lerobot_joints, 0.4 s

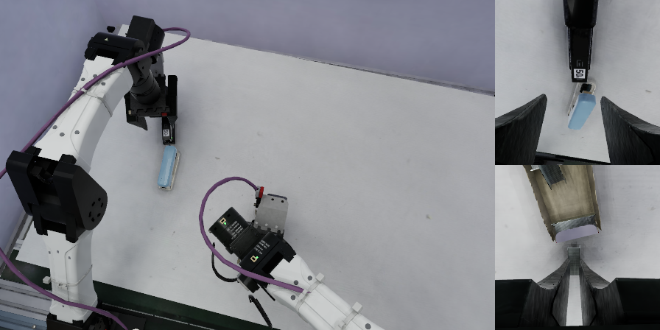R joints 58 111 77 -46 16 56, 218 -4 22, 33 -2 -94, 0 -100 2, 11. L joints -2 135 130 -76 -3 -19, 462 296 89, 16 6 -99, 30 -95 -1, 59. Camera 151 14 763, 34 7 -94, 21 -98 0
{"right_j1.pos": 57.8, "right_j2.pos": 111.2, "right_j3.pos": 77.0, "right_j4.pos": -45.7, "right_j5.pos": 16.1, "right_j6.pos": 56.0, "right_grip.pos": 12, "left_j1.pos": -2.2, "left_j2.pos": 135.3, "left_j3.pos": 130.0, "left_j4.pos": -75.9, "left_j5.pos": -2.7, "left_j6.pos": -18.7, "left_grip.pos": 63}

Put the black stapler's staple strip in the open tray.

{"right_j1.pos": 55.4, "right_j2.pos": 106.6, "right_j3.pos": 80.3, "right_j4.pos": -43.6, "right_j5.pos": 18.7, "right_j6.pos": 42.8, "right_grip.pos": 8, "left_j1.pos": -2.6, "left_j2.pos": 132.7, "left_j3.pos": 129.7, "left_j4.pos": -76.7, "left_j5.pos": -2.2, "left_j6.pos": -18.7, "left_grip.pos": 63}
